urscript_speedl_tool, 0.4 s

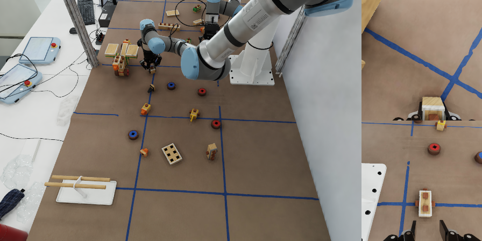R 174 928 1176, -4 88 -47, -100 -3 3, 45. L -180 989 1079, 0 100 -1, 89 1 45, 32. Camera 1007, 0 82 58, 100 0 0

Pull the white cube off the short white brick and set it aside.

speedl(in_tool([0.000, 0.000, 0.000, 0.00, 0.00, 0.00]), a=5) # right
rq_move(122) # right
speedl(in_tool([0.000, 0.000, -0.001, 0.00, 0.00, 0.00]), a=5) # left
rq_move(242) # left
